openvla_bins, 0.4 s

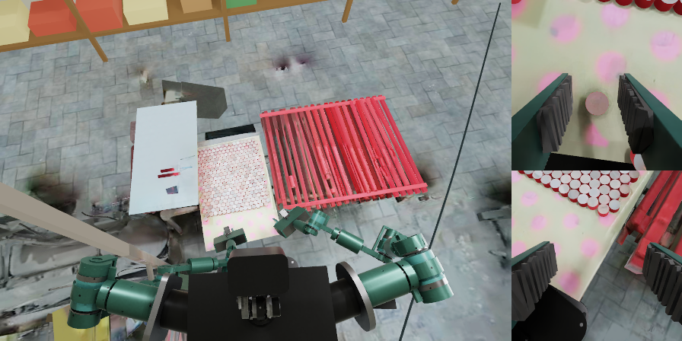R 123 222 1477, -33 -6 94, 76 -60 23, 66. L -137 315 1544, -14 -10 99, 94 -33 10, 34. Camera 1576, -2 -41 -91

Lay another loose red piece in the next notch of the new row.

128 128 128 128 128 128 215 127 134 141 128 127 129 93
